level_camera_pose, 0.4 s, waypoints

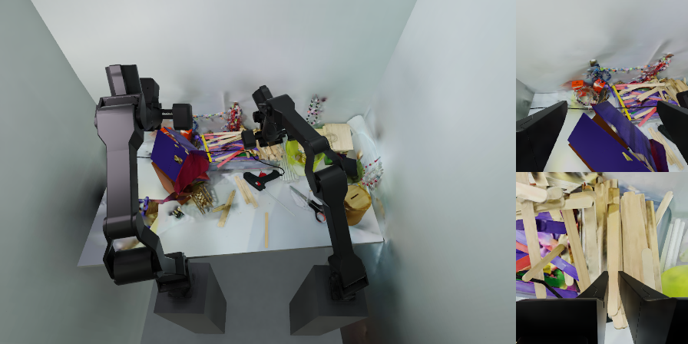R 46 767 638, -7 96 25, 96 0 27, 7. L -240 524 532, 3 66 75, 100 -2 -2, 86. Camera 863, 1 83 56, 100 -2 0
R512692409493596525596500527007 L440631383503566575600498498086

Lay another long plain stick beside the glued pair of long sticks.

R514692401493597525596500526002
